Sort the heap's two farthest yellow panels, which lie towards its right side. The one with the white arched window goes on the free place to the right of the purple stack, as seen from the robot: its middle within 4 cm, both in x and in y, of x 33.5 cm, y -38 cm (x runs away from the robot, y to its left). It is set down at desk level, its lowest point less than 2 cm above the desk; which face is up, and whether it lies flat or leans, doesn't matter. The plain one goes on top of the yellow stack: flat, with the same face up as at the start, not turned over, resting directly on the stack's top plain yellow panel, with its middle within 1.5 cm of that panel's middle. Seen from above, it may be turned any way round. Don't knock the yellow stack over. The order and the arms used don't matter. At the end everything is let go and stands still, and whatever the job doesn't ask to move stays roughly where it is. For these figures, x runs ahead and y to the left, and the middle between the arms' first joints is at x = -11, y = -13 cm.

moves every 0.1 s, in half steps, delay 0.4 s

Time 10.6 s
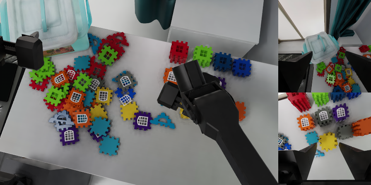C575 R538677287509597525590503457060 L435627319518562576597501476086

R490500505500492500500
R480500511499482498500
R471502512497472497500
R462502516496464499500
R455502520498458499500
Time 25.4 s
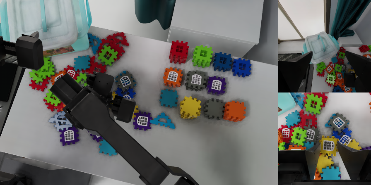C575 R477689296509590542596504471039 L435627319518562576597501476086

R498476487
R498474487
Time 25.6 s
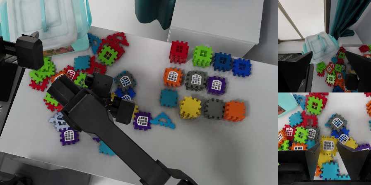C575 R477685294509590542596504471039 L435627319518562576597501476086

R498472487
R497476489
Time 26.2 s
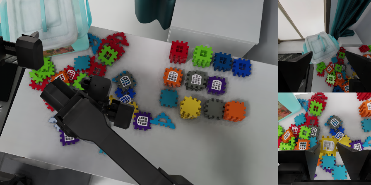C575 R476678291509590542596504471039 L435627319518562576597501476086

R508500507
R533502522497500497490
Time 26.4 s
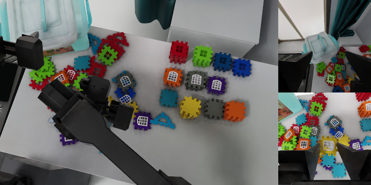C575 R476677290509590542596504471039 L435627319518562576597501476086

R568502545493500496490
R605500562490500497490
R635502567488498497490
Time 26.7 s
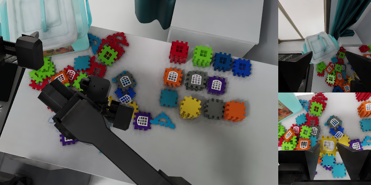C575 R476677290509590542596504471039 L435627319518562576597501476086

R660504566488498497490
R679502559488496499490
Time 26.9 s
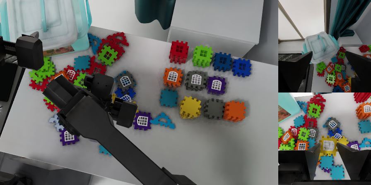C575 R481677293510591541596503471039 L435627319518562576597501476086

R693502546489496501490
R698504527489496503490
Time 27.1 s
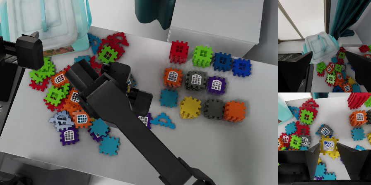C575 R492677300511592538596501471039 L435627319518562576597501476086

R696506507491496504490
R681504493495494503490
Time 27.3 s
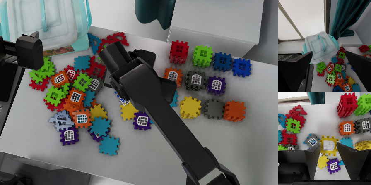C575 R509677306511594534596499471039 L435627319518562576597501476086

R664506480497494503490
R640506470
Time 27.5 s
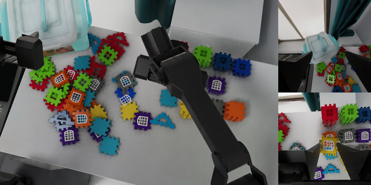C575 R529678311510595530596499472039 L435627319518562576597501476086

R614506467501496502490
R581502474
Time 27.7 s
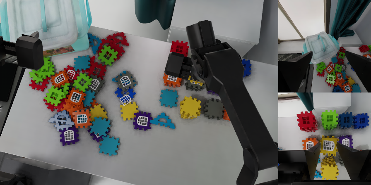C575 R549678311508596527596500473039 L435627319518562576597501476086

R546500484
R517500492
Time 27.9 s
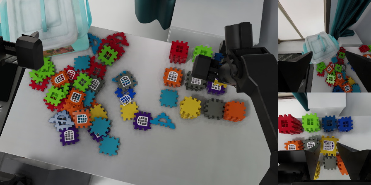C575 R565678309506596527597501475039 L435627319518562576597501476086

hold
hold
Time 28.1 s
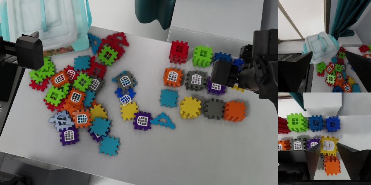C575 R576679305505596528597502476039 L435627319518562576597501476086

hold
hold
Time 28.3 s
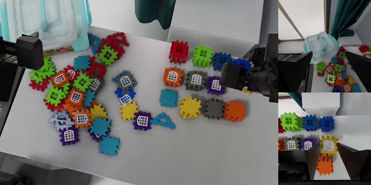C575 R579679304505596528597502476039 L435627319518562576597501476086

R498512499
R500524500
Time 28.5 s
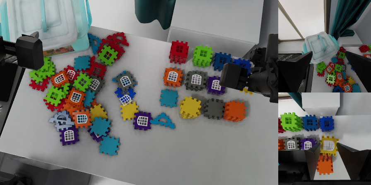C575 R579679304505596528597502476039 L435627319518562576597501476086

R498532499
R500530500
R498528499
R501524498
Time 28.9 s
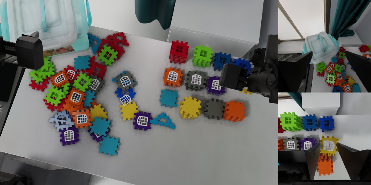C575 R579680304505596528597502476039 L435627319518562576597501476086

R500520500
R500520500
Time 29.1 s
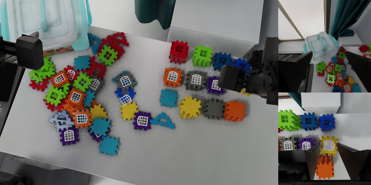C575 R579683304505596528597502476039 L435627319518562576597501476086

R500518500
R500516500
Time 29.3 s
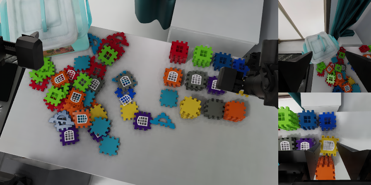C575 R579685304504596528597502476039 L435627319518562576597501476086

R500510500
R502510501
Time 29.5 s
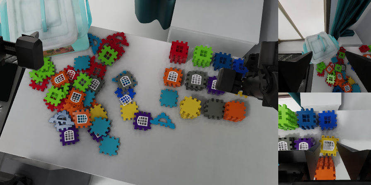C575 R579687304504596528597502476039 L435627319518562576597501476086

R500512500
R500512500
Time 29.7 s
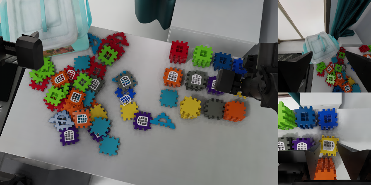C575 R579689304504596528597502476039 L435627319518562576597501476086

R501510498
R501506498
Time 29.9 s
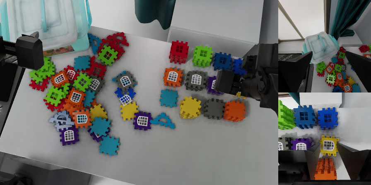C575 R579690304504596528597502476039 L435627319518562576597501476086

R498504499
R500504500
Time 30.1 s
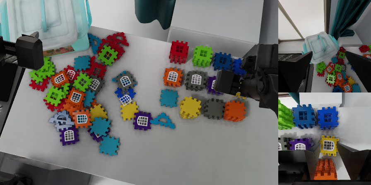C575 R579691304504596528597502476039 L435627319518562576597501476086

R500502500499500502520
R500502500499500502520
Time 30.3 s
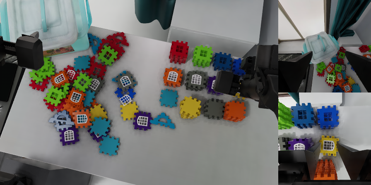C575 R579692304504596528597502476039 L435627319518562576597501476086

R500502500500498500520
hold
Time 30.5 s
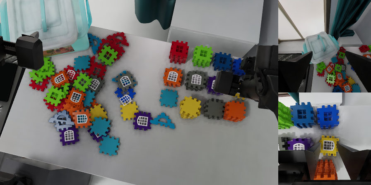C575 R579692304504596528597502476039 L435627319518562576597501476086

hold
hold
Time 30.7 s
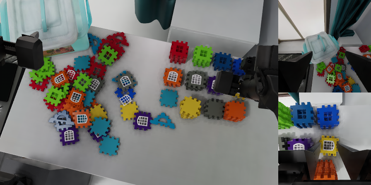C575 R579692304504596528597503476048 L435627319518562576597501476086

hold
R500488500
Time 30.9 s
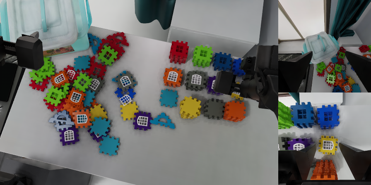C575 R579692304504596528597503477060 L435627319518562576597501476086

R500476500
R501472502
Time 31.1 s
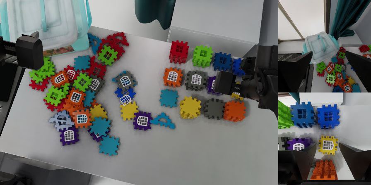C575 R579692304504596528597503477060 L435627319518562576597501476086

R499484502
R500494500
hold
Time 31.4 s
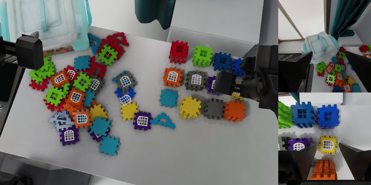C575 R579691304504596528597503477060 L435627319518562576597501476086

hold
hold
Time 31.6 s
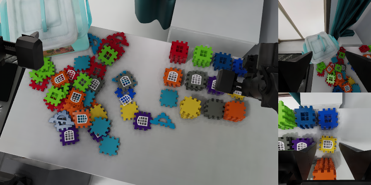C575 R579689304504596528597503477060 L435627319518562576597501476086

R501486498
R502452492
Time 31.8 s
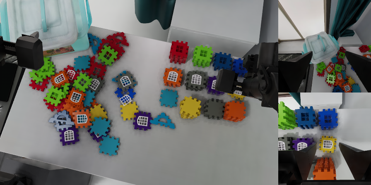C575 R579688304504596528597503477060 L435627319518562576597501476086

R503416482
R504396472
R503402468
R502434473
